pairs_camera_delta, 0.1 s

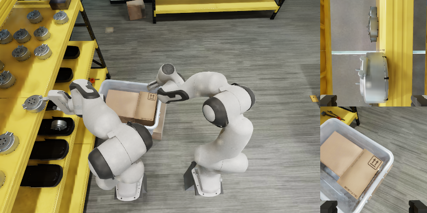R 0 -146 1248, -15 20 97, 88 -41 22, 76. L -576 -14 958, -100 5 -2, 1 49 87, 78. Camera 1261, -1 -49 -87

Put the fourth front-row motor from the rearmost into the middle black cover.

R: position x=+0 y=+0 z=+0 grip=+2 | L: position x=-1 y=-4 z=+0 rotation rx=+0.6 ry=-0.2 rz=+0.3
